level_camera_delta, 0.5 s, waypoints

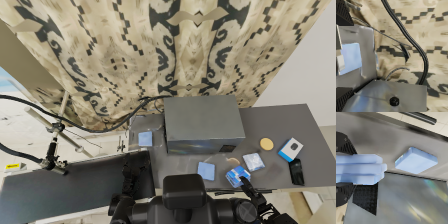R 421 1186 176, -31 48 82, -17 -88 44, 46. L -215 1153 348, 9 28 96, 100 0 -10, 108. Camera 1298, -2 87 49, 100 2 0

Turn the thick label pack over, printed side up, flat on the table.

R506515517503500501489
